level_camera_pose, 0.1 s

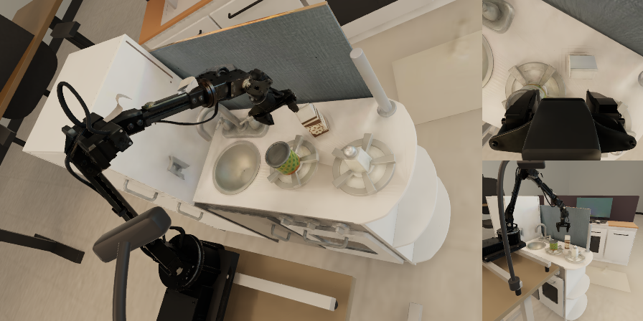R -282 546 448, -3 98 19, 99 0 15, 55. Camera 700, -51 72 48, 82 58 0
R429636362497598519599500515055

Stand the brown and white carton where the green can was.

R430636361497599517599500514056
